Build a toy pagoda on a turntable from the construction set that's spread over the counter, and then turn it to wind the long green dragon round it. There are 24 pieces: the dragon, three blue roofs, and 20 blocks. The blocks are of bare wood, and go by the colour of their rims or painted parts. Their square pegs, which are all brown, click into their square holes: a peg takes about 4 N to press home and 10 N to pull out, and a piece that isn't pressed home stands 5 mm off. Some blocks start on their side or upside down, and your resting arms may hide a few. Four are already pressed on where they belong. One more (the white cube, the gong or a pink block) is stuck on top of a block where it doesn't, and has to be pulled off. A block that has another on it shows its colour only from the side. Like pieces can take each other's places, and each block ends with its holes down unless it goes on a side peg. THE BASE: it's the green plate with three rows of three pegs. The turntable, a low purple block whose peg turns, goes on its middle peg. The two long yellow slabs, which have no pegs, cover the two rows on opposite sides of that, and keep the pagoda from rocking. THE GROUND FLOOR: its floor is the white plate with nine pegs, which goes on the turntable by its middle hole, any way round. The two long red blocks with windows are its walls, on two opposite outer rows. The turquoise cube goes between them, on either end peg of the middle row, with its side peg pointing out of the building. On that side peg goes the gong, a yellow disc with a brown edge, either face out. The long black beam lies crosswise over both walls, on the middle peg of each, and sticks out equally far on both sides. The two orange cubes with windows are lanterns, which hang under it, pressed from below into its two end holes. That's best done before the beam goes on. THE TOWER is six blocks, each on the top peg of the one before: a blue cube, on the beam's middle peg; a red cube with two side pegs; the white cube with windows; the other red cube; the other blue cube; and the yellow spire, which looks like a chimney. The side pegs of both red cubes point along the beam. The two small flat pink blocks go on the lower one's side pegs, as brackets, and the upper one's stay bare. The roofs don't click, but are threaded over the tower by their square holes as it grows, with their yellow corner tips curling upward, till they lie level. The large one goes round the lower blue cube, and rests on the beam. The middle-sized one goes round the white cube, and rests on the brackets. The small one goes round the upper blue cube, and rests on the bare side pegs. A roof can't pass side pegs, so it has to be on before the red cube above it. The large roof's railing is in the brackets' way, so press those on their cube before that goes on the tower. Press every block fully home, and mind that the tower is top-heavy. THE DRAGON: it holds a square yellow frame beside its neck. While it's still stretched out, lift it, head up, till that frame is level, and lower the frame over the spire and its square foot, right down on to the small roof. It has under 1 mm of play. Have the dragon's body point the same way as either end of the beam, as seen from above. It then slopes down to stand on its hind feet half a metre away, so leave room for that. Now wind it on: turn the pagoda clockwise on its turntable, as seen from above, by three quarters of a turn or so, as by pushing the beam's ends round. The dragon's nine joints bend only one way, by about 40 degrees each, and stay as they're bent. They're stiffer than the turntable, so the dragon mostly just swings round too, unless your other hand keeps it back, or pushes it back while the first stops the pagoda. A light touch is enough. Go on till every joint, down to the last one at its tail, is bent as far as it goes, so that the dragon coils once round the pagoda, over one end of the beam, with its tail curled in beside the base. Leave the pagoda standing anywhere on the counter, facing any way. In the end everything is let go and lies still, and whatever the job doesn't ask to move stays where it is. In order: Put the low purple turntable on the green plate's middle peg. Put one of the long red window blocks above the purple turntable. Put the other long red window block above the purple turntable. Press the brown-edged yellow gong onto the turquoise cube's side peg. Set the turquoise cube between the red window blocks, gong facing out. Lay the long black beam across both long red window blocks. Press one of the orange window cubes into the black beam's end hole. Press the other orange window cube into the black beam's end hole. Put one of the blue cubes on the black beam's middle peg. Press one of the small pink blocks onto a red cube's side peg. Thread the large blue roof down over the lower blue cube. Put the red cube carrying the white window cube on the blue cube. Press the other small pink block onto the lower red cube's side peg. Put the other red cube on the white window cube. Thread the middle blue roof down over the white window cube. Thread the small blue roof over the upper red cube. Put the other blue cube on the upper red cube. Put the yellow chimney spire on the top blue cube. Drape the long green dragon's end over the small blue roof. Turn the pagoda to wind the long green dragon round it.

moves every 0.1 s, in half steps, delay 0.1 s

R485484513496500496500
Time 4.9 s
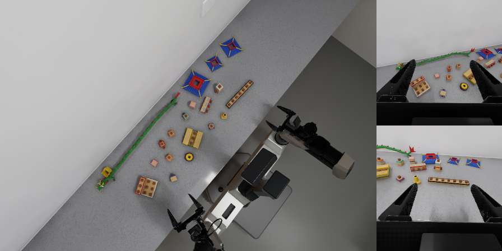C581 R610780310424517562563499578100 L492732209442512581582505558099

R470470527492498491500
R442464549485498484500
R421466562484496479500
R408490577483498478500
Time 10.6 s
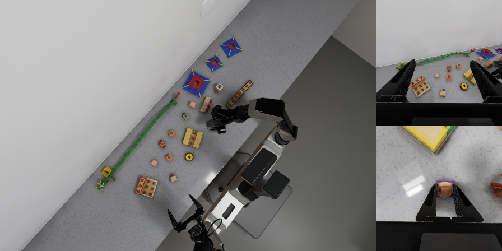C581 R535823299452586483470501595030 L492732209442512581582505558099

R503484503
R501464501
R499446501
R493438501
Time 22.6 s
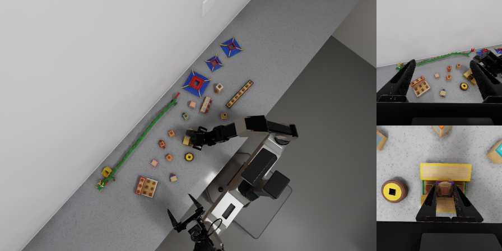C581 R507816282449585513529502596030 L492732209442512581582505558099

R518548500499498487490
R518548500499498487490
R508528500499500493490
R499510501499500499490
R499510501
R500514500
R501514501
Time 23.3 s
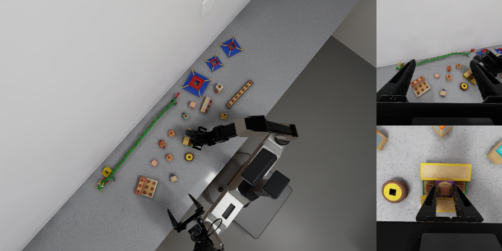C581 R506816282449585513529503596030 L492732209442512581582505558099

R504514502
R504514502
R504514502
R504514502
R504514502
R504514502
R504514502
R504514502
R504514502
R504514502
R503506500
R501496501500498500490
R500488500
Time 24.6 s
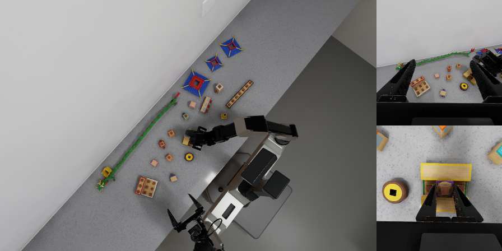C581 R506816282450585513528503596030 L492732209442512581582505558099

R501482501
R500480503
R500478503
R500480503
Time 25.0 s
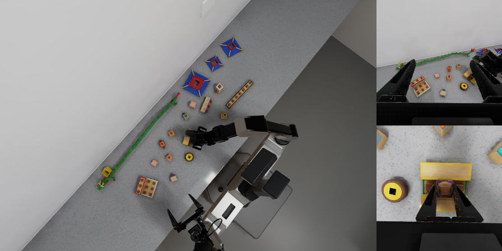C581 R507816282450586512528502596030 L492732209442512581582505558099

R499480501
R499480501
R499480501
R499482501
R499482501
R499482501
R497480503
R497480503
R499480501
R499480501
R499482501
R499482501
R501492504
R504504507
R503502503
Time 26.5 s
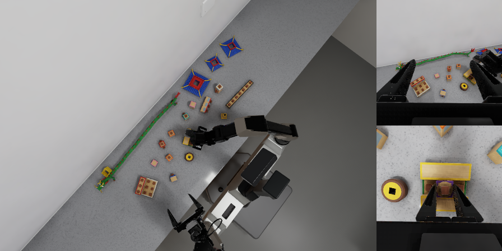C581 R507817283450586512528503596030 L492732209442512581582505558099

R500496497
R497488497
R499488499
R499490499
R499488499
R499488499
R499488499
R499488499
R499488499
R499490499
R497492500
R499494501
R499492501
R497492500
R499492501
R499492501
R497492500
R499494499
R499492501
R499492501
R503506500501498499490
R510518499502498496490
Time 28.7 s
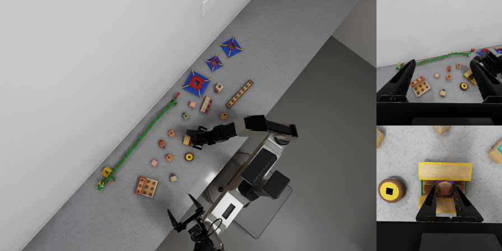C581 R507817283450586512528503596030 L492732209442512581582505558099

R516528499502498493490
R520538498503496492490
R520536498502496490490
R519530497502498490490
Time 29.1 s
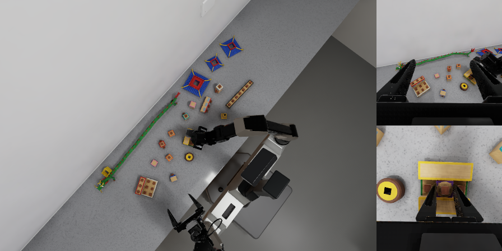C581 R507819283449585512527502596030 L492732209442512581582505558099

R517528498502500490490
R517528498502498490490
R507508499500498497490
R496488498500500503490
R497490500
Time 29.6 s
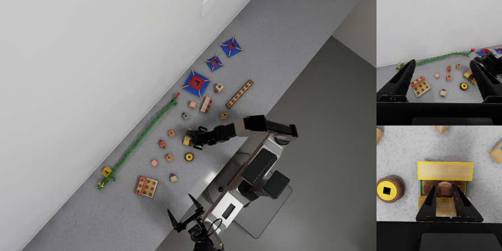C581 R507819283449585512527502596030 L492732209442512581582505558099

R499492499
R500494500
R500494500
R499494501
R497492500
R499492499
R500494500
R501494501
R499494501
R497494500
R500492500
R500494500
R499494501
R500496500 L491524511491500492500
R500500500 L482548522482500486500
R500500500500500500514 L470588535467500475500
R501500499500500500507 L465614542459498469500
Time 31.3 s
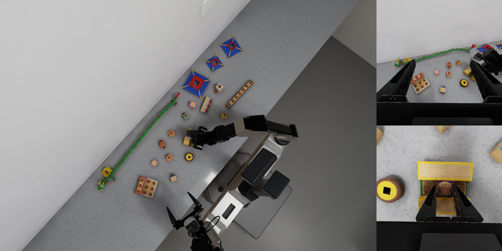C581 R507819283449585512527502596031 L489739212444524579582504557099

R500498500500500500505 L464630538455496462500
L468636534456496456500
R499496499 L464602516474484453460
R499496499 L456568504494470452460
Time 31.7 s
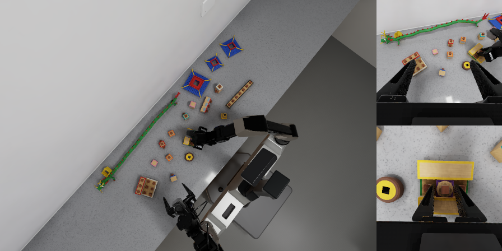C581 R508819283449585512527502596037 L484762217452556567580496560085

R504476499 L451544496503462455470
R511456498 L450542491503462455489
R527430500 L451542493503464455500
R535410501501500507500 L448544493503462455500
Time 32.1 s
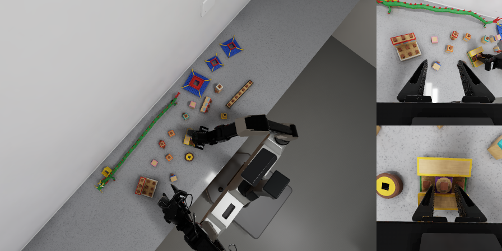C581 R511815283451586513527501596037 L476768217456568559557470576056

R567420518502498511500 L450544491503462455500
R597440537502496514500 L450544491503462455500
R619454549503496513500 L450544491503462455500
R623456557505498514500 L450544491504462453500
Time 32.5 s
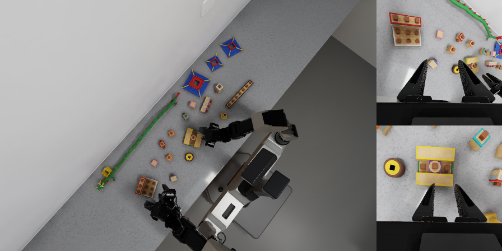C581 R527803288444582513524501597037 L468775216465578552524454585056

R621454555503498516500 L451546490504462453500
R621452555503498516500 L451546490504462453500
R616454555503500516500 L451546490504464453500
R609456550502500517500 L451546490504464453500
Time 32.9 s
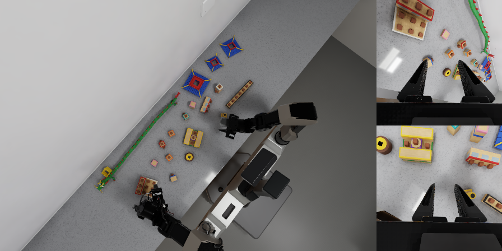C581 R550795298436576513521500598037 L460782215478584549487447584056

R588464542502500514500 L451548490503462452500
R569470535502502511500 L452548492503462452500
R534482520502502506500 L452548492504464453500
R512490511 L451548490506464452500
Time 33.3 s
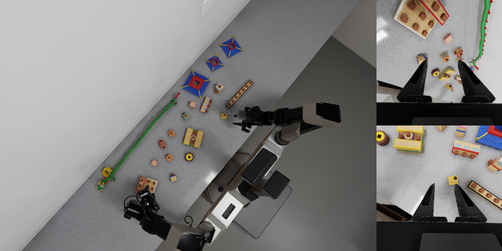C581 R564789304431571514520501598037 L452788214493587549451454574056

R503496503 L452548489506462452500
R501496501 L452548489504462453500
R500496503 L454548490504464453500
R500496500 L452548492506464452500
